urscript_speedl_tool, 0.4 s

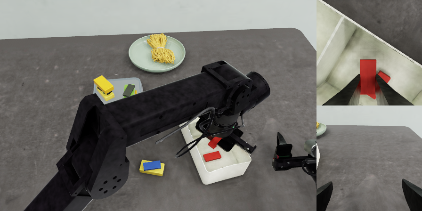R 318 499 340, -3 28 96, 100 -4 4, 88. L 142 562 369, 7 98 20, 74 9 -67, 18. Camera 609, 0 76 65, 100 0 0

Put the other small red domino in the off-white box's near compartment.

speedl(in_tool([0.000, 0.000, 0.000, 0.00, 0.00, 0.00]), a=5) # right
rq_move(0) # right
speedl(in_tool([0.002, -0.001, 0.051, 0.01, 0.02, 0.01]), a=5) # left
rq_move(255) # left
